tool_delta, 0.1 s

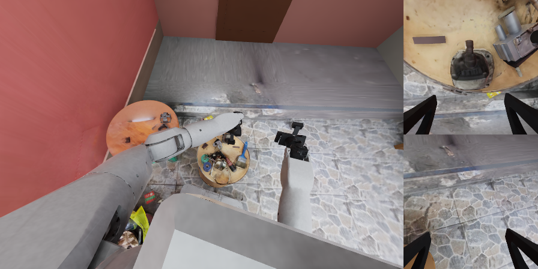R 493 718 317, 33 63 70, 94 -15 -31, 89. L 190 856 381, 0 100 0, -99 0 14, 81. Base. Head 18 66. Camera 940, 0 91 41, 100 0 0

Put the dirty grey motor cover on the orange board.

R500500500500500500500 L504499521500500502501 B500500500 E500501
